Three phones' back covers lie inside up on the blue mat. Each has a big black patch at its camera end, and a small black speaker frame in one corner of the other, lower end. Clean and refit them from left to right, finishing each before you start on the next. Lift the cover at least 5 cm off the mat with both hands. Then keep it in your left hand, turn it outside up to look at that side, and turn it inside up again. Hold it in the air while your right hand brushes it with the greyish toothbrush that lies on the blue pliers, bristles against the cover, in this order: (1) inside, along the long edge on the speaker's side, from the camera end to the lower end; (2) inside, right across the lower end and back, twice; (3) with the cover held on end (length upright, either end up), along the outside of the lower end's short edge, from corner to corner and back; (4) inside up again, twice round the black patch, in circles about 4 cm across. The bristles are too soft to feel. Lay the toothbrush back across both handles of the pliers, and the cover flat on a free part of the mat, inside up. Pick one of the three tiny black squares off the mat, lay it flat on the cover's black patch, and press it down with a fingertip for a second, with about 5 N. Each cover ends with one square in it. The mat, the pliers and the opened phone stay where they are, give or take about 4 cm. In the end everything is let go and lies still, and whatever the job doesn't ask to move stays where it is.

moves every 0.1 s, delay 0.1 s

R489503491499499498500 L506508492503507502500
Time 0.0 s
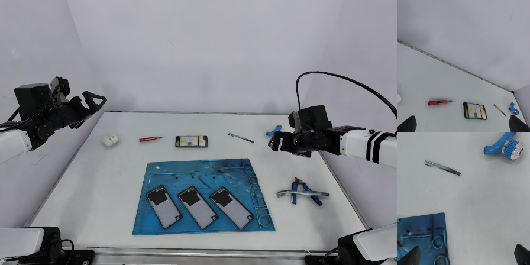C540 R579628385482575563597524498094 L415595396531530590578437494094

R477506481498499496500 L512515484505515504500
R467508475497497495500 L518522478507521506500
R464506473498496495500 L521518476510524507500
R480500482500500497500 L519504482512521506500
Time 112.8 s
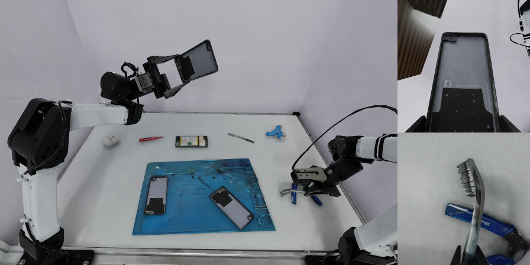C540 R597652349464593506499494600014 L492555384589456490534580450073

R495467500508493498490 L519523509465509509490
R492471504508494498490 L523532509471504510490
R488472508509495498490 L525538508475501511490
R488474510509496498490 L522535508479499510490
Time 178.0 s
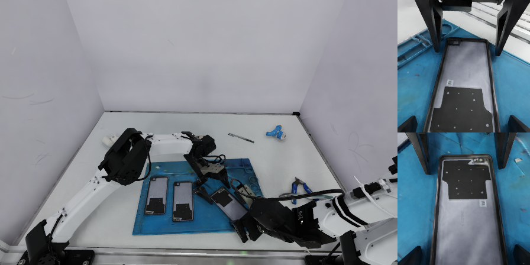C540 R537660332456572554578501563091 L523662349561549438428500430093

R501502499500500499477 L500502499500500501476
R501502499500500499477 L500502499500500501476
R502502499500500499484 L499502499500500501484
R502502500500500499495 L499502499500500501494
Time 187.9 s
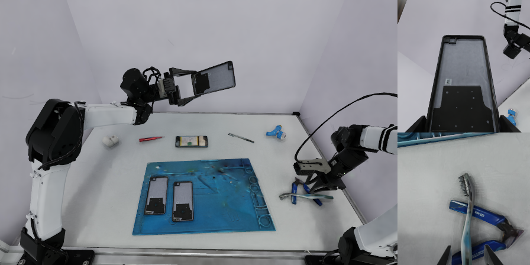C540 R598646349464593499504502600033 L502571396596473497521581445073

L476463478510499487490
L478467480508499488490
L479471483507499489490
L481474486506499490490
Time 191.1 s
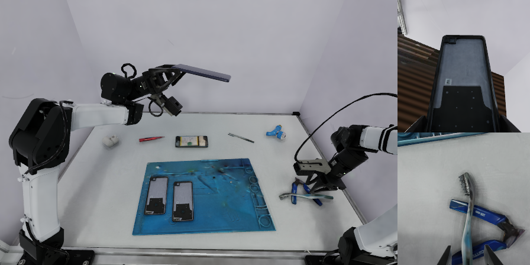C540 R598646348464593499504503600033 L492553383589457487526526593073

L502503502
L502503501
L501503501
L502503501
L502503501
R502508499506499500500 L501503501
R503515499512498500500 L501502501
R505521502519497499500 L501502501
R507520511524496499500 L501502501
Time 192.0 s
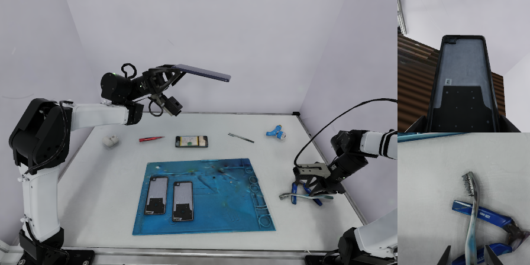C540 R598650346465594502503499600033 L492553384590457487526527593073

R508513518522497500500 L501502501
R506510521517497501500
R503508521512498501500
R501509516508498501500
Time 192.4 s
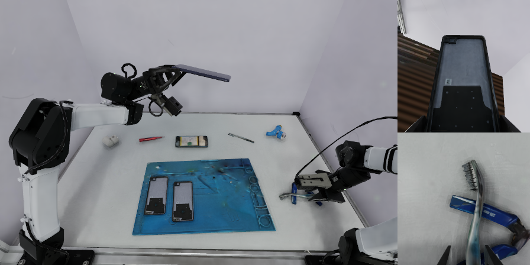C540 R600655347466593516502484599033 L492553384590458487526527593073

R500511511505499502500
R500510509503499502500
R499509505501499503500
R498508502499499503500
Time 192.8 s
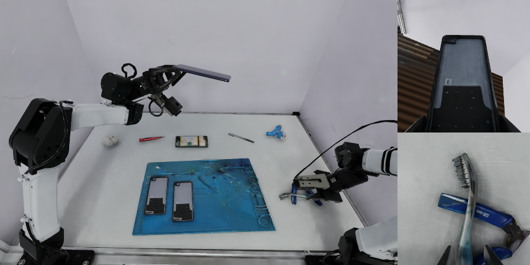C540 R600658349467592520501480598033 L492553384590458487526527593073

R497509498498499504500
R497508498498499504500
R497506499498499503500
R498503501500499503500
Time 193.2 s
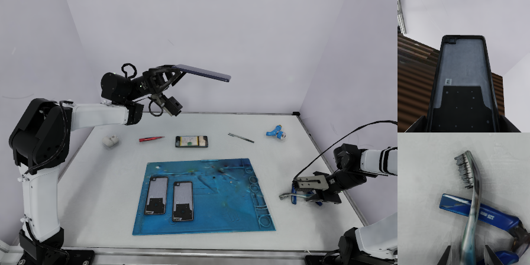C540 R600659348467593518501482598033 L492553384590458487526527593073

R498502502500499503500
R498502502500499503500
R498502502500499503500
R498501502
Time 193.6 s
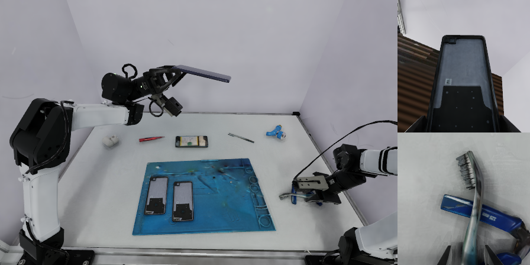C540 R600660348466593517501483598033 L492554384590458487526528592073

R499500503
R500499503
R501499502
R501499502
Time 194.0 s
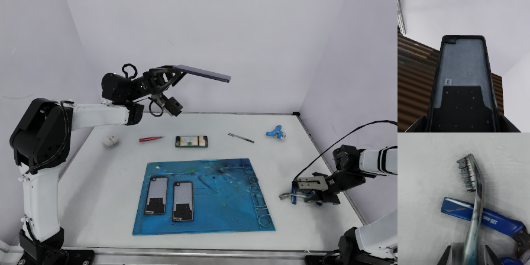C540 R599660348464592517501482598033 L492554384590458487526528592073

hold
hold
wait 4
R500499501500500500475 L500500499479510502490
R500499501501500500475 L500500499458520505490
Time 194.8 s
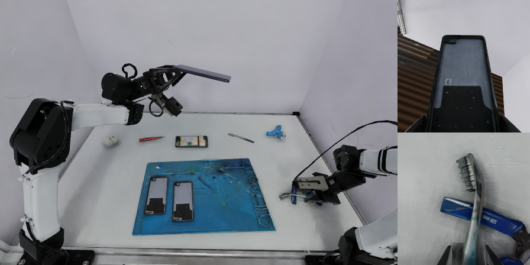C540 R599660348464592517501482598028 L492554384590458487527529592073

R501499501501500500484 L500499499440529507490
R500499501501500500493 L500500500430533509490
R500499501500500500493 L500500500425536509490
R500499501500500500493 L500499499422537510490
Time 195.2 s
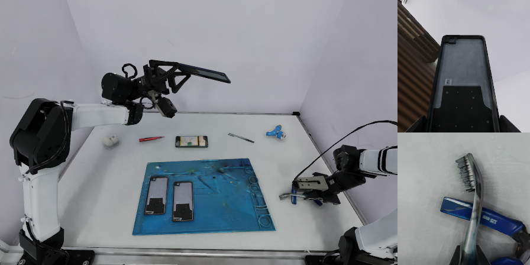C540 R599660348464592517501482598015 L492554384589457487542569559073

R500489499 L500500499420538510490
R500479497 L500500500420538510490
R500466496502498498490 L500500500419539510490
R499457495505496496490 L499499500419539510490
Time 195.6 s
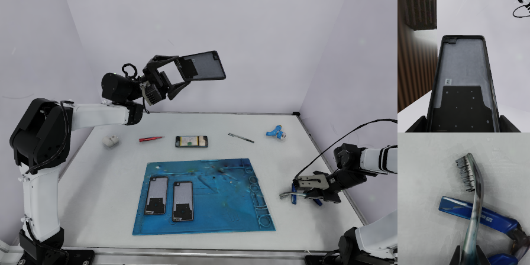C540 R600658349464592517501482598015 L493555384589456489542590484073

R497456495507495495490 L509512503434528511490
R494460495506496494490 L518524506449517511490
R494472494503497495490 L520528507465509511490
R490476498503498494490 L524538507471504512490
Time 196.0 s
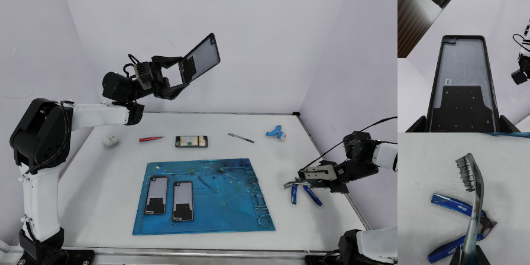C540 R599644351466590527497470595015 L494558385591459492524567429073

R488478503504500494490 L525541506475501513490
R488479505505501494490 L522539505479499512490
R486477509506502494490 L520540503482498512490
R486477511507502493490 L519539499484497512490
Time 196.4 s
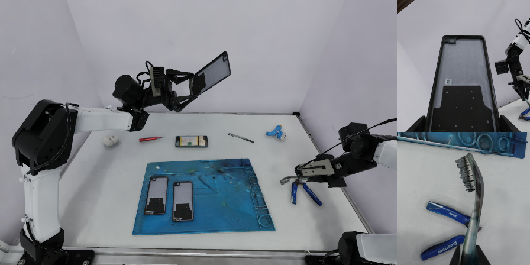C540 R594637352468590531490465593015 L501571387595470497513549414073

R487480510506503494490 L516534497487498511490
R486479511507502494490 L515535493488498511490
R487478512508503494490 L513534490489498512490
R487477513509502494490 L512534489490498511490
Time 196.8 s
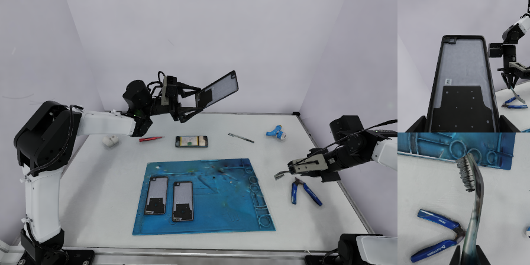C540 R588632354470589534486460591015 L506584388598481502508536407073

R485476514509502494490 L511535485491499512490
R486476515510502494490 L509533482492500512490
R486476516510502494490 L507533480492500513490
R485477516510502494490 L505533477492501513490
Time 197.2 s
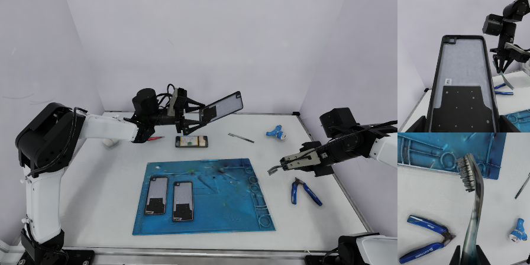C540 R581626356472588539479455587015 L509599386600495504505524403073

R485478517509502495490 L504533475493501513490
R485478518509502495490 L503534473493502514490
R491484515507503496490 L501522478497502510490
R491484515508503496490 L499522476497503510490
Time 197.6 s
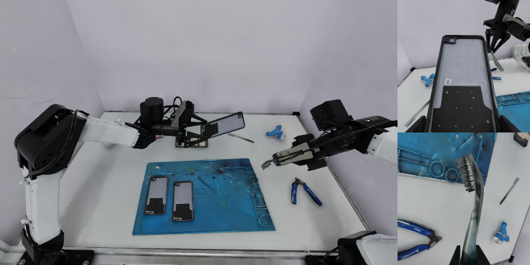C540 R575620359473586543474451583015 L510612381599510503502512401073

R489482515509503496490 L497523474497504510490
R484478516510501496490 L497528469495504512490
R488481515509502497490 L498519472497504509490
R488479517509503497490 L497519470496505509490
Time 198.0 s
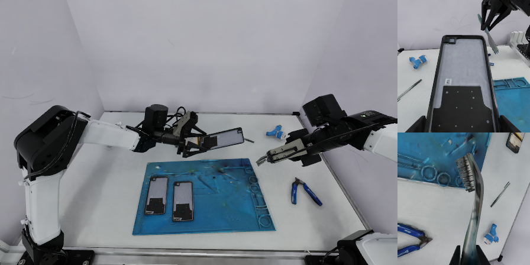C540 R570616360474585546469448580015 L510623377597523501500504400073

R486477518510503496490 L494520469496505509490
R484476518511502496490 L493519469497505509490
R482473518512502494490 L495510474499505506490
R483471520513503493490 L498499481501504502490
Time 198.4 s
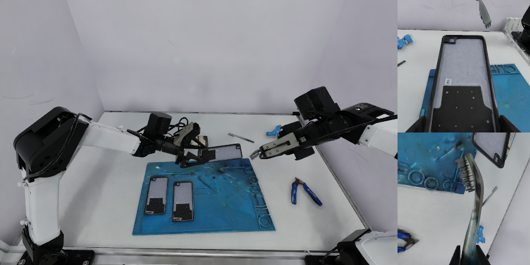C540 R565611363474583550465444575015 L508632371594533497499496400073

R478466523515503493490 L499490487503504499490
R475465522515502494490 L499487489504504498490
R471480519511504497490 L500486489504504497490
R468494516508506500490 L500485489505504497490
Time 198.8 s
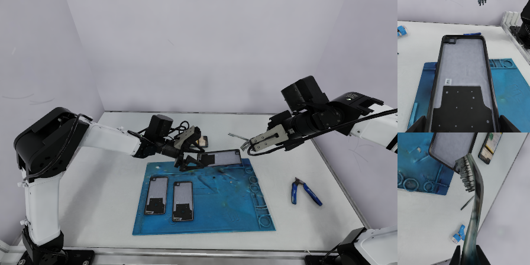C540 R556603367476578557458438567015 L507634369593536496498494400073

R477502513506507502490 L501486491504503497490
R475505512506507502490 L501490492503503497490
R472504513506507502490 L501497495501502498490
R466508512506506502490 L500502497
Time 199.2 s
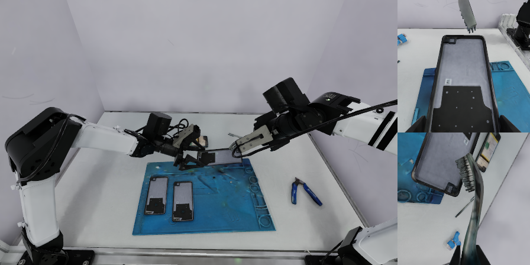C540 R547605369476578558457438566015 L507630367594534496496498400073

R465509511505506502490 L501502499
R471503512507507503490
R483493513508508504490
R486491513508507504490
